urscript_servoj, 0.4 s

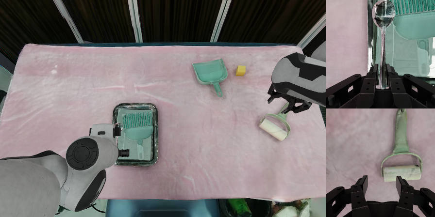R joints -15 16 -2 -123 4 136 -22, 527 -407 130, -5 5 -100, -68 -74 0, 48. L joints 118 -5 -128 -170 11 184 -71, 350 183 52, 19 2 -98, 6 -100 -1, 13. Camera 204 -6 833, 39 2 -92, 3 -100 -1
servoj([-0.2537, 0.2854, -0.0425, -2.1510, 0.0619, 2.3658, -0.3892]) # right
rq_move(110) # right
servoj([2.0568, -0.0918, -2.2421, -2.9736, 0.1978, 3.2157, -1.2365]) # left
rq_move(216) # left

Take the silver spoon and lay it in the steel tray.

servoj([-0.3157, 0.3889, -0.0710, -2.0361, 0.0454, 2.3976, -0.5019]) # right
servoj([2.0595, -0.0982, -2.2452, -2.9521, 0.1928, 3.2361, -1.2438]) # left
rq_move(255) # left
